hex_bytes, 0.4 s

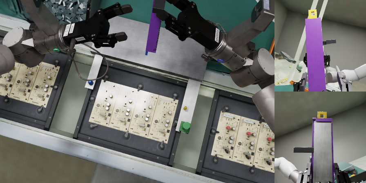R 44 569 298, -80 -50 34, 17 36 92, 50. L -40 604 279, 91 -40 2, -12 -33 -94, 69. Camera 854, -2 98 22, 100 2 0

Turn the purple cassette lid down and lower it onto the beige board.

88E78588683F9B985EE3D83980C80D8668787AB019
